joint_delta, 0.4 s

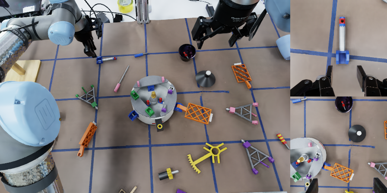R joints 94 -87 83 -91 -90 1, 525 -204 366, 5 2 -100, 3 -100 -2, 87. L joints -88 -132 -69 -68 85 85, 758 248 83, 1 -9 -100, -99 -13 0, 43. Camera 171 -8 803, 42 2 -91, -4 -100 -4

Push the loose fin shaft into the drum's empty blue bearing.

L497471484545502499501
